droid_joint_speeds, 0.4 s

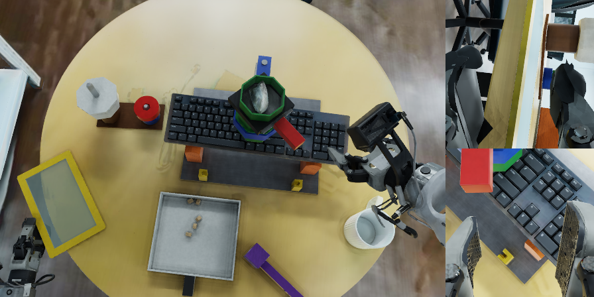R joints -20 -18 26 -119 -9 -1 40, 462 -157 314, 56 60 -58, 73 -68 0, 49. L joints 105 -93 -139 -67 -12 -31 -47, 245 507 3, 97 17 -17, 17 3 99, 38. Camera 221 22 918, 31 5 -95, 16 -99 0

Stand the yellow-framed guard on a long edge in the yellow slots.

[0.00, 0.00, 0.00, 0.00, 0.00, 0.00, 0.00, 0.58, -0.03, -0.03, 0.02, -0.03, 0.05, 0.02, 0.05, 0.73]
